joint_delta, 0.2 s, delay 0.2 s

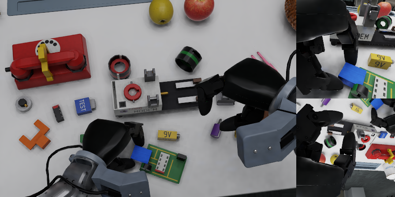R joints -10 -42 3 -32 -16 6 47, 223 -97 190, -20 36 -91, 69 71 13, 27, tips 4 66 127, 3 100 122, -41 42 60. L joints -9 45 -55 -9 25 17 18, 207 45 18, -9 -39 -91, -83 54 -14, 30, tips 5 -66 119, 1 -110 126, -40 -49 61. Camera 54 30 776, 34 -3 -94, -8 -100 0

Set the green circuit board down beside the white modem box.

R527482457513540471515507t500501500i500499500 L510494488504505493506484
